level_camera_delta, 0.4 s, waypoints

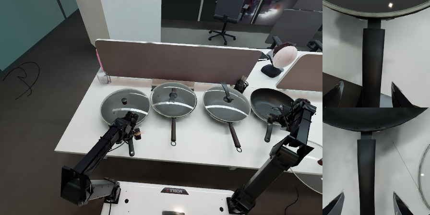R 687 730 464, 18 95 27, 84 0 -55, 60. L -163 756 389, -10 95 30, 97 2 26, 59. Camera 874, 2 78 63, 100 -2 0

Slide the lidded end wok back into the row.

R500500500500500500501 L500527511501500499453
